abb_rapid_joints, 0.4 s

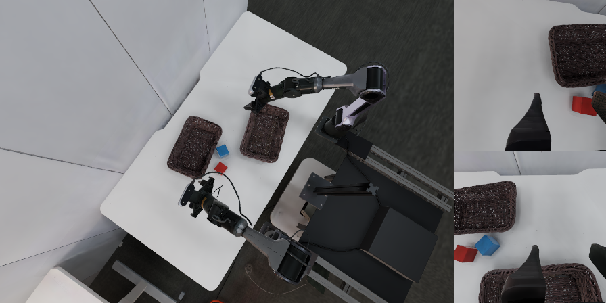R joints 20 92 -58 -5 20 19, 398 -161 204, 58 24 -78, 15 -97 -19, 70. L joints 1 87 -55 -9 29 1, 383 298 210, 54 -5 -84, 9 -99 11, 68. Camera 269 247 1129, 10 -17 -98, -85 -52 0
T_ROB_R: MoveAbsJ [20.4,91.6,-58.0,-4.7,20.0,18.7], vmax, fine, tool0;
T_ROB_R: g_MoveTo 69.8;
T_ROB_L: MoveAbsJ [1.0,87.3,-54.8,-9.1,28.7,0.9], vmax, fine, tool0;
T_ROB_L: g_MoveTo 68.4;

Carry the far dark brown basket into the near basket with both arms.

T_ROB_R: MoveAbsJ [22.3,102.9,-72.0,-1.8,25.9,17.4], vmax, fine, tool0;
T_ROB_R: g_MoveTo 64.5;
T_ROB_L: MoveAbsJ [0.1,98.3,-66.8,-7.8,34.2,-2.0], vmax, fine, tool0;
T_ROB_L: g_MoveTo 67.2;
